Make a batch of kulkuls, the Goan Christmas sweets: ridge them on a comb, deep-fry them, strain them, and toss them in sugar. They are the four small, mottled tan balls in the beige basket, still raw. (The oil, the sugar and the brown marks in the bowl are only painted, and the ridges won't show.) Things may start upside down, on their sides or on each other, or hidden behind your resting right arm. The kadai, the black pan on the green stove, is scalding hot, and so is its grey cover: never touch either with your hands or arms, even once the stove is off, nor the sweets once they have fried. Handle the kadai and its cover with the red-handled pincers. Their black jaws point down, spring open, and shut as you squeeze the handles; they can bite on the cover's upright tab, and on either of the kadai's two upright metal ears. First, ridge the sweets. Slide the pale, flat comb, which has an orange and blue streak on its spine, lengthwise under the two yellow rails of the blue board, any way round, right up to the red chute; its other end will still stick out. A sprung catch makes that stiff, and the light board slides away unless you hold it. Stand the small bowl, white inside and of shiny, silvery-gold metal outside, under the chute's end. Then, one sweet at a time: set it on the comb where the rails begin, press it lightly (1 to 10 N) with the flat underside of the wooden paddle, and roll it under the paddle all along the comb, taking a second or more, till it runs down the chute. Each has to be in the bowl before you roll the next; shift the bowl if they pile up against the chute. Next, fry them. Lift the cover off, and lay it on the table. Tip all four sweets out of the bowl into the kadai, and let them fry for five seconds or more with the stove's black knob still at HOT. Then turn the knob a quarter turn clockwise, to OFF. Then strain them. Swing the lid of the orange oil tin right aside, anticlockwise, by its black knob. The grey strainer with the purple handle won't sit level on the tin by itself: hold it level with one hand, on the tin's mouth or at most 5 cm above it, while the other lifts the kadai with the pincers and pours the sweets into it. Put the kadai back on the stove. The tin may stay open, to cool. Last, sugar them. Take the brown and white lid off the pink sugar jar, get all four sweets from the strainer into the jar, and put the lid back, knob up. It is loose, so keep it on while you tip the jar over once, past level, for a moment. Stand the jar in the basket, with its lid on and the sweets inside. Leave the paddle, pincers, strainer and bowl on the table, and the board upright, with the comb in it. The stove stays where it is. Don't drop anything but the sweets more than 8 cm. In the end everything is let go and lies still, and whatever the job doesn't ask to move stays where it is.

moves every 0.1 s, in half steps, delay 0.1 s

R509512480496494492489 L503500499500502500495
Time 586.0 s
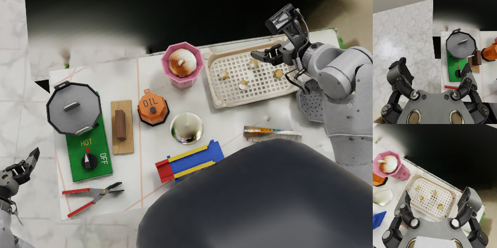C578 R555710351450560563577498563121e601701239 L396703275485557581598502517121e460699177

R519524460491486484490 L506502500500502500495
R527530450488484481484 L531510496497514501491
R530530447489484479489 L555516495495524502494e487494455
R529530445489482477484e567470486 L563522491495528502492e479490441
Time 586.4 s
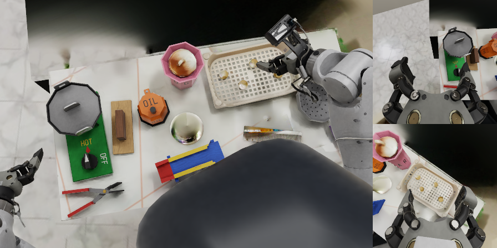C578 R559714343452569554571495571105e606699237 L401704275490557582599502510113e459699175

R528530446489482479490e574462489 L568524489494530504494
R531534445487482476486 L570526489492530504492
R529534443487482476491 L569522491493530502495e473482452
R527532444489482479488e565454492 L567522491495530502493e464478448
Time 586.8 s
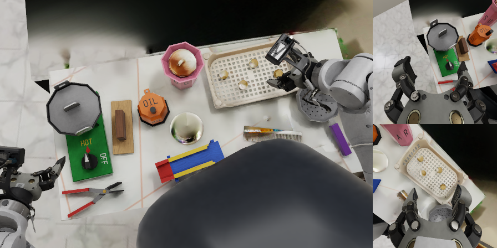C578 R564721332457580541560491579087e618693235 L415708274506560580599504489104e456697166

R527532444489482479493e573444497 L569526487494530504495
R532536441488480474490 L572524490493530502494
R529534443487480476493 L571522492495530502500e464478470
R528532442487482478490e552446504 L569522491495530502494e454474468
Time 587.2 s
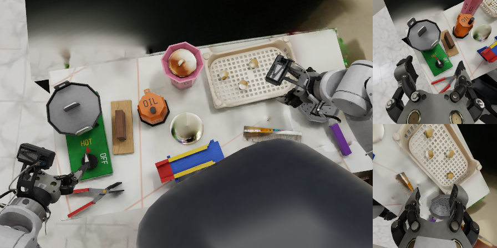C578 R570727321466589529548490587074e629685234 L429712272522563575595505468097e451694159

R525532443489482479493e558436511 L569526487492530504500
R530534441487480476490 L570522489495532502494
R530534441487480478493 L571520492495532502500e455476490
R527532444489480479500e536446519 L569520493495530502494e443470494
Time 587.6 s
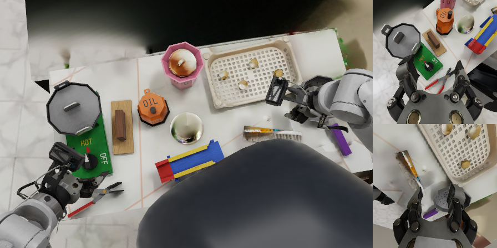C578 R575734309477596518535491593062e637675235 L443716270536566566585506448091e444690156

R526532446489482479500e538438529 L568524489494530504500
R527528450489484479500 L568524489494530504500
R521522459491486484500 L569522491495530502500e455482518
R514516469493488489500e518458528 L567520492495530502500e447476523
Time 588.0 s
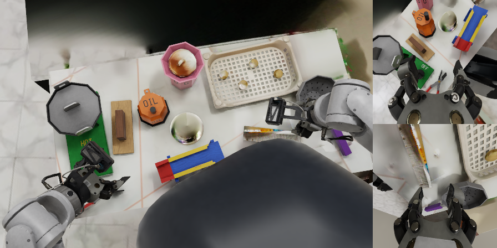C578 R580740299489599508523495597060e643666239 L457721268548569555572505431086e437687157

R512514473493492489500e519452537 L564524489494532504500
R515512476495492490500 L565520492495530502500
R509510480496492492500 L562518493495526502500e469490538
R506508483496494494500e507470526 L555512495497524501500e464484536
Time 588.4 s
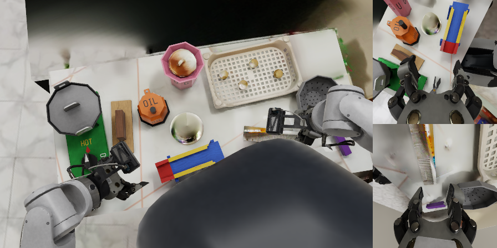C578 R583742294495600504518497598060e645660243 L471725266557571541556503417086e430685163

R505508487498496495500e507466532 L541516494497522503500
R509508488498494495500 L534512495497516503500
R507506486496494494500 L532508499497512501500e478488526
R507506488498496495500 L526504499500512500500e470480525
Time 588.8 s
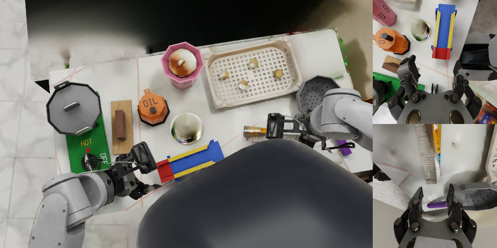C578 R584744292498600502515499599060e646655247 L479727265561573531544502410086e426683169

R506506489498496495500e502476524 L514508497499510504500
R503504492e503472527 L514508497497508501500
R503502497 L515504499498506499500
L515502499500506500500e474480518
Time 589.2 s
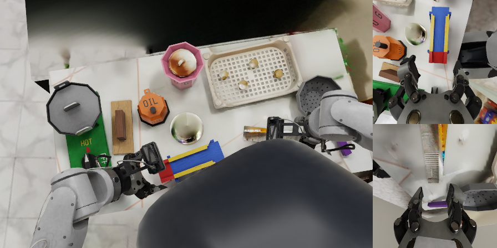C578 R584745290500600501512499599060e646652251 L483729265562574526538501408086e422681173

L515502499e469474521
L501506496
Re502482511 L505504498499504502500
Re502480513 L509504499499506502500e485486518
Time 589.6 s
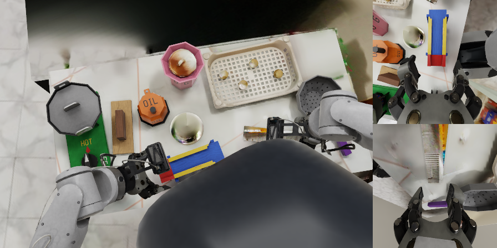C578 R584745290500600500512500599060e646652251 L485729265563574525536501407086e419678176

L508502501e480482518
hold
hold
hold
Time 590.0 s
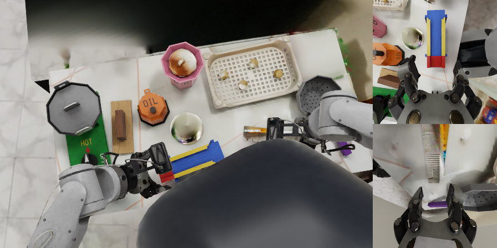C578 R585745290501600500512500599060e646650253 L486729265563574523533501406086e417677178

hold
R499516502 L500508500
R499532502 L503514499
R503536503 L507522498
R503532503 L510526497e494494511
